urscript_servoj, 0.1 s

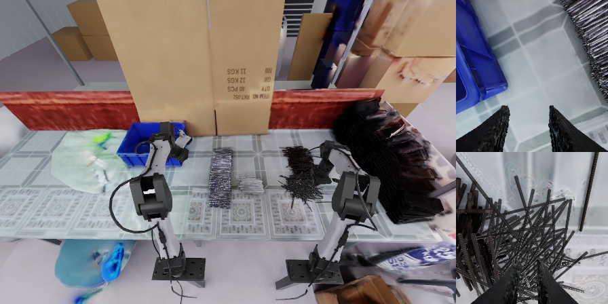R joints -13 115 92 -68 1 76, 367 -360 71, -1 -1 -100, -100 0 1, 18. L joints 8 113 104 -56 11 32, 474 310 154, 42 -14 -90, -44 -90 -7, 39. Camera -113 57 877, 65 2 -76, 2 -100 -2
servoj([-0.2311, 1.9988, 1.6064, -1.1834, 0.0088, 1.3343]) # right
rq_move(207) # right
servoj([0.1398, 1.9788, 1.8106, -0.9780, 0.1950, 0.5651]) # left
rq_move(150) # left

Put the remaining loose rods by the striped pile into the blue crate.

servoj([-0.2620, 1.9157, 1.5591, -1.1540, 0.0123, 1.2951]) # right
rq_move(204) # right
servoj([0.1006, 1.8774, 1.6983, -0.9984, 0.2176, 0.6852]) # left
rq_move(147) # left
